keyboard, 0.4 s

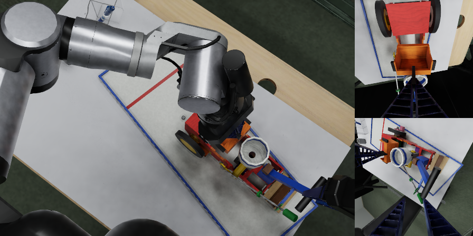R 255 947 84, -48 85 23, 79 53 -31, 36. L 119 1004 218, 25 96 -12, 69 -9 72, 6. Camera 1197, 0 97 24, 100 0 0

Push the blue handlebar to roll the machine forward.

R> d8 f6 s3 i1 e5 j2 L> d3 f31 s2 q1 x6
